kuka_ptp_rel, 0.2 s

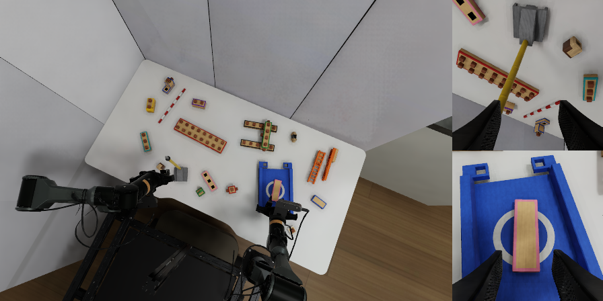R joints 0 85 -8 -11 -28 2, 269 -276 73, 69 13 -72, 20 -98 1, 44. L joints -68 59 -39 30 67 73, 165 186 202, 48 1 -88, -43 88 -22, 52. Camera 153 -96 1151, 20 10 -97, 42 -91 0

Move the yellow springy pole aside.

R: GRIP(45.1)
L: PTP_REL {A1 -4.26, A2 10.49, A3 -0.38, A4 1.43, A5 -4.48, A6 -5.20}
L: GRIP(51.9)
